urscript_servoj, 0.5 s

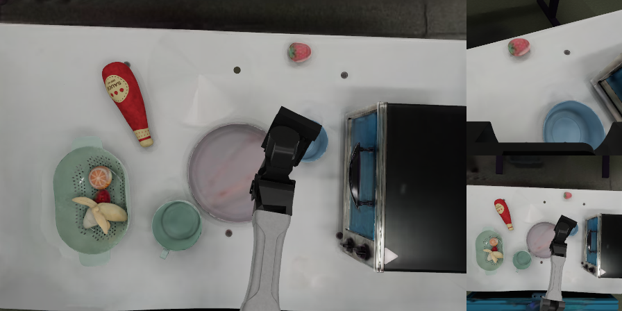R joints -9 134 115 -27 15 9, 576 -125 108, 62 -36 -70, -43 -90 8, 44. Camera 516 27 1046, 2 -2 -100, 2 -100 2
servoj([-0.1495, 2.3453, 1.9989, -0.4659, 0.2655, 0.1529])
rq_move(104)

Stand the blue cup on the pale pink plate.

servoj([-0.1741, 2.5245, 2.1399, -0.4384, 0.2460, 0.1275])
rq_move(103)
